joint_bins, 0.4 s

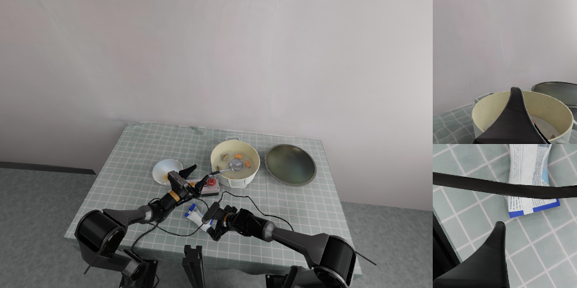R joints 58 83 -46 -6 27 4, 179 0 101, 27 42 -87, 85 -52 1, 80. L joints -27 84 -24 14 -67 -5, 320 82 232, 78 -60 15, -61 -79 -4, 60. Camera -123 -6 928, 65 4 -76, 10 -99 3

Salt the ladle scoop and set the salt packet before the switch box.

128 128 128 128 128 128 205 129 129 128 128 127 128 153
